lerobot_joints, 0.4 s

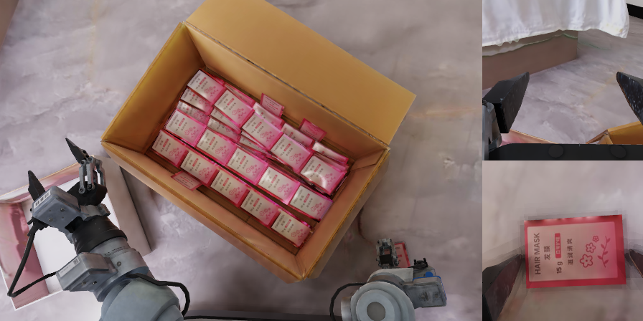R joints -91 72 8 95 78 21 66, 147 -287 5, 9 -37 -92, -97 -24 0, 95. L joints 94 -71 -10 -117 -18 -4 -67, 358 350 330, 73 64 -25, 66 -75 1, 78. Camera 302 -1 871, 10 8 -99, 1 -100 -8
{"right_j1.pos": -90.9, "right_j2.pos": 72.2, "right_j3.pos": 7.5, "right_j4.pos": 95.0, "right_j5.pos": 78.3, "right_j6.pos": 21.1, "right_j7.pos": 66.1, "right_grip.pos": 93, "left_j1.pos": 93.9, "left_j2.pos": -70.7, "left_j3.pos": -9.7, "left_j4.pos": -117.4, "left_j5.pos": -18.0, "left_j6.pos": -3.8, "left_j7.pos": -66.8, "left_grip.pos": 77}

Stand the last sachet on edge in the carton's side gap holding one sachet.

{"right_j1.pos": -90.1, "right_j2.pos": 71.0, "right_j3.pos": 5.8, "right_j4.pos": 94.6, "right_j5.pos": 79.7, "right_j6.pos": 22.7, "right_j7.pos": 66.0, "right_grip.pos": 92, "left_j1.pos": 93.9, "left_j2.pos": -70.7, "left_j3.pos": -9.7, "left_j4.pos": -117.4, "left_j5.pos": -18.0, "left_j6.pos": -3.8, "left_j7.pos": -66.8, "left_grip.pos": 77}
